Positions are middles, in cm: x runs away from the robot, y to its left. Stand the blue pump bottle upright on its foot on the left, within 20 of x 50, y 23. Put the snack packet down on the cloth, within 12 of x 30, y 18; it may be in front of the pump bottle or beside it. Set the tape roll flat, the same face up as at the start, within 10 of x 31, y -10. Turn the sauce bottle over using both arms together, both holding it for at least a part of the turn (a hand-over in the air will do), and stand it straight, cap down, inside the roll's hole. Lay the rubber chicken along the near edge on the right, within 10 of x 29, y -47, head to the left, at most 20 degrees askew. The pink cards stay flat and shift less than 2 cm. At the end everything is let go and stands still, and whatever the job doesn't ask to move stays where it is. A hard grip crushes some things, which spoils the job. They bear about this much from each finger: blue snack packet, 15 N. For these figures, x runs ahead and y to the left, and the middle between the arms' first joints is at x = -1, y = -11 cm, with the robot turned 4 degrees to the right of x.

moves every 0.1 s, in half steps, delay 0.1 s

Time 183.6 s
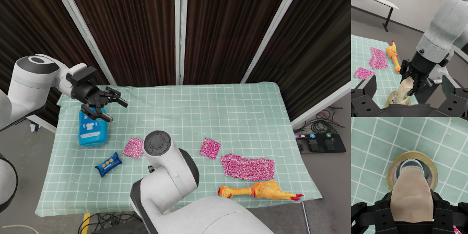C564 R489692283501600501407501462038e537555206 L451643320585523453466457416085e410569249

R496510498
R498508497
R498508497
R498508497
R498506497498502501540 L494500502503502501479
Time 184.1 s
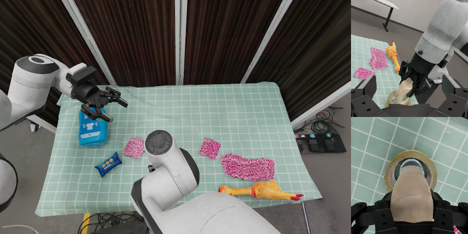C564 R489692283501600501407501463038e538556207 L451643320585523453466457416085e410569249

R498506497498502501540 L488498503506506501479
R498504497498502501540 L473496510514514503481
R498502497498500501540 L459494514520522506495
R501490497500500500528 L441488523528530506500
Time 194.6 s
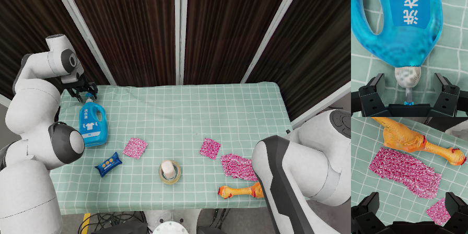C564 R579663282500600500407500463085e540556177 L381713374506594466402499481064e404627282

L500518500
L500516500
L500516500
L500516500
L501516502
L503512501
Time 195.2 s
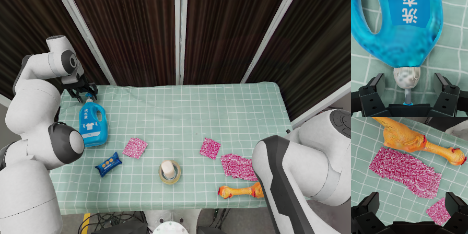C564 R579663282500600500407500463085e540556177 L381714374506594466402499480064e404628282

L504508502
L502502503
hold
L499496503
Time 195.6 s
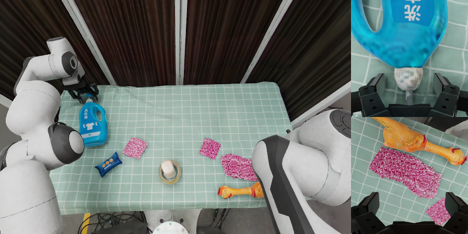C564 R579663282500600500407500463085e540556177 L382715374508594466402500479064e404628282

L497496502
L497496502
L497496502
hold
hold
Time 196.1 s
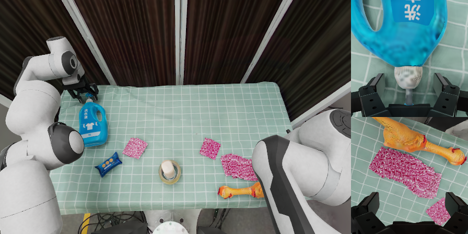C564 R579663282500600500407500463085e540556177 L381715374507594467402500479064e404629282

hold
hold
L502502496
hold
hold
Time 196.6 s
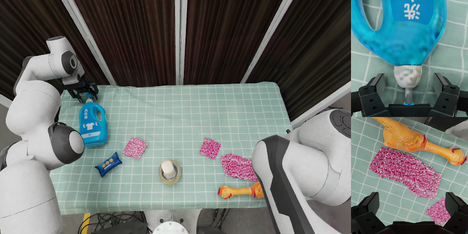C564 R579663282500600500407500463085e540556177 L381715374507594467402500479064e404629282

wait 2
L501500497
L500500496
L501500497500500500460
L501500497500500500460
L501500497500500500460
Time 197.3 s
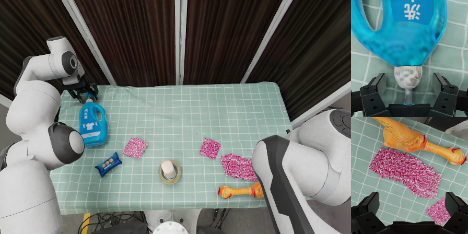C564 R579663282500600500407500463085e540556177 L381715374507594466402500479047e404629282

L501500497500500500460
L501500497500500500467
L501500497500500500468
L501500497500500500468
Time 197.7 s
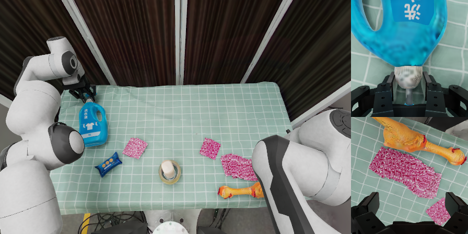C564 R579663282500600500407500463085e540556177 L381715374507594466402500479032e404629282

hold
hold
hold
hold
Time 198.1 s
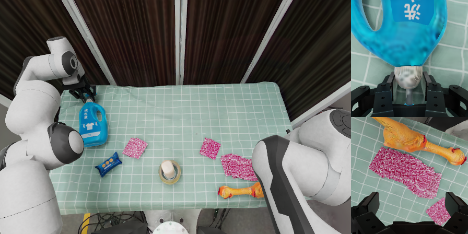C564 R579663282500600500407500463085e540556177 L381715374507594467402500479032e404627282

L501490494503500501490
L501480494507498500490
L503456489517498504490
L503452486515498502490
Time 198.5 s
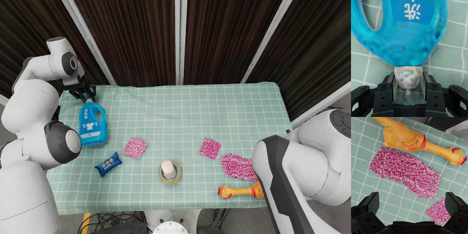C564 R579663282500600500407500463085e540556177 L381715374506595470402499479032e403620280

L504426481524498504490
L508398471532496506490
L510378463541496509490
L509366450547494511490
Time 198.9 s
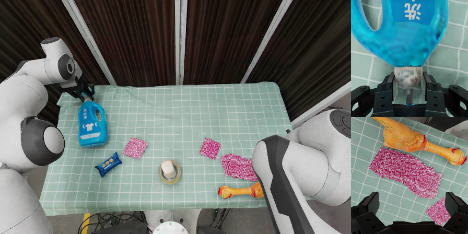C564 R579663282500600500407500463085e540556177 L381707373503599484402500478032e403601273

L509360440550494511490
L509364428550492511490
L509370421547492511490
L508378415547490511490
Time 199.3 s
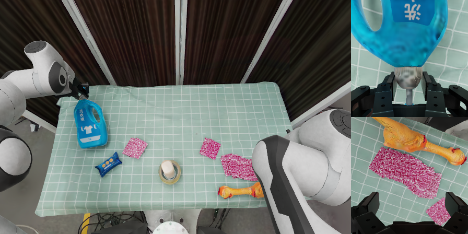C564 R579663282500600500407500463085e540556177 L383691366497599510403499477032e406577256

L508384412549490510490
L510390411549490510490
L509394409550490511490
L512400407550490511490
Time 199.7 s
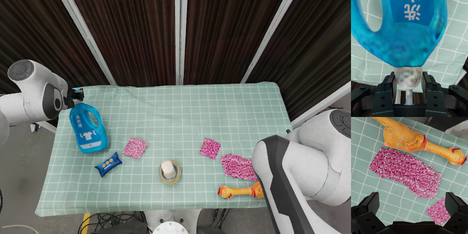C564 R579663282500600500407500463085e540556177 L385678353490594534403499474032e414562237

L514404406550488511490
L515416408547488511490
L515426410545488512490
L510442433534492509490
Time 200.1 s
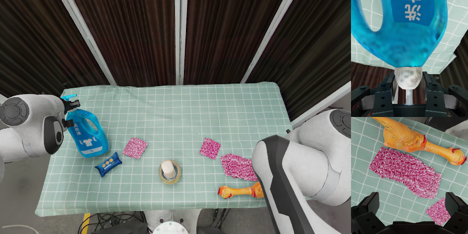C564 R579663282500600500407500463085e540556177 L389667339483581556404500471032e422556220

L511448434532492510490
L514454437532492510490
L510460449528494511490
L511454446531490511490
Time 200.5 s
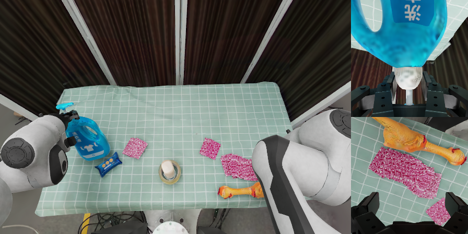C564 R579663282500600500407500463085e540556177 L392662327477569569405500469032e430554211

L513446445531488511490
L507418458532482513490
L503388475530478514490
L484360505528472515490e633534411
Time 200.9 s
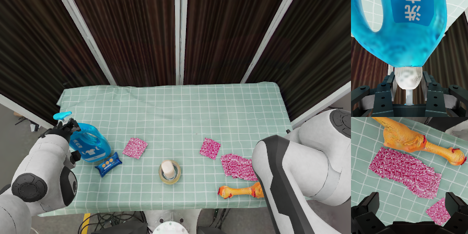C564 R579663282500600500407500463085e540556177 L395658317470559575407500462032e440555205

L469332529530468517490e648546416
L465354534525472513490
L450354555523468514490
L464370563523478509490
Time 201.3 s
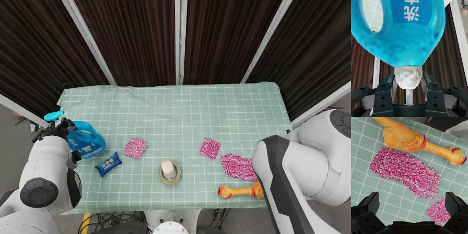C564 R579663282500600500407500463085e540556177 L390649315456554572413497450032e455559199

L457360589525472510490
L474368590525480506490
L487376588524488504490
L480382600525484506490
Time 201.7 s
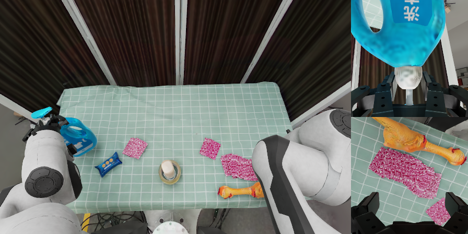C564 R579663282500600500407500463085e540556177 L384645317446551567420494440032e465564202

L488390590525486506490
L473392604526478507490
L483392596524484508490
L490392594524488508490
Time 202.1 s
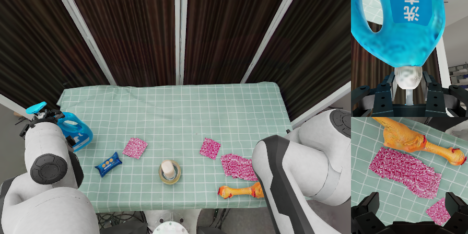C564 R579663282500600500407500463085e540556177 L378644321439549562426495432032e470567209

L484404602524482508490
L473420614527474509490
L475424618526476512490
L474442620526476515490
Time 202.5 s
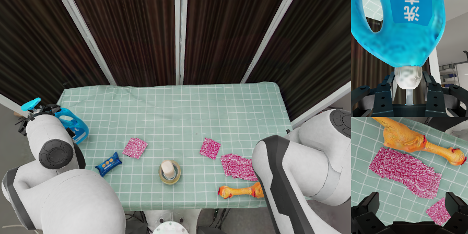C564 R579663282500600500407500463085e540556177 L372646325431547555435495424032e477575220

L477456621524478516490
L494448610525486513490
L507458604522494512490
L518464600523500509490
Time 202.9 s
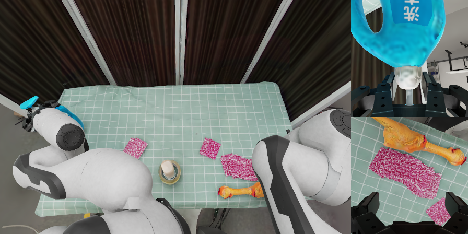C564 R579663282500600500407500463085e540556177 L365652329423544546446493416032e483586234

L526454594523504507490
L528458593523506507490
L531454594525508506490
L533460593522510505490
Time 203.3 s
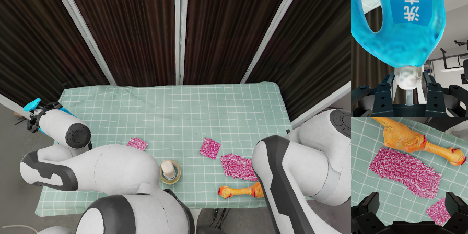C564 R579663282500600500407500463085e540556177 L364657330421542545448493415032e485592239

L536470591521510503490
L538478590519510500490
L540484590518508498490
L544488588517508497490
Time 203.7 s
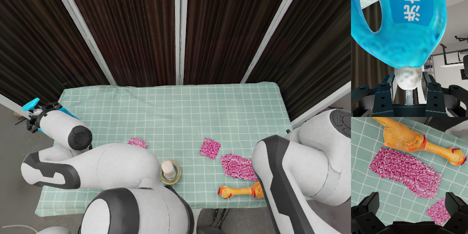C564 R579663282500600500407500463085e540556177 L363657330420538546448493415032e485594241

L547494589516510495490
L550498587516510495490
L550502587515510493490
L552506586514510491490
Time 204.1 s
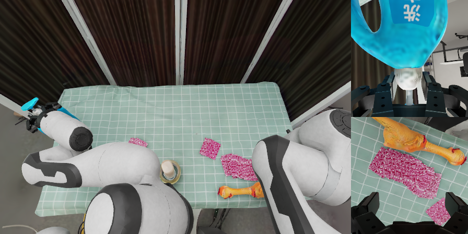C564 R579663282500600500407500463085e540556177 L362657330419536546448493415032e485596243

L553508585512510490490
L554508586511510491490
L556508585511508491490e503512505
L556508585510508489490
